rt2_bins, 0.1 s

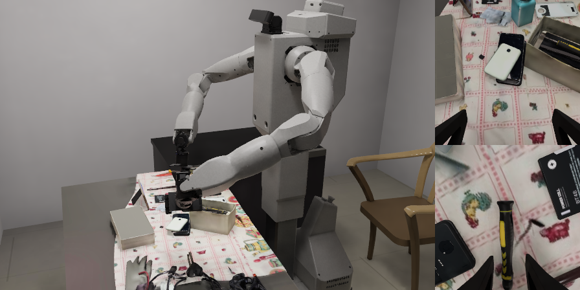R 498 -86 46, 13 21 -97, 84 -54 0, 31. L 614 367 177, -15 -73 -67, -98 21 0, 81. Camera 974 1695 913, -33 -88 -34, -94 35 0

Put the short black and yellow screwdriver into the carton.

0 127 129 127 128 128 129 167 128 128 128 128 128 128 26
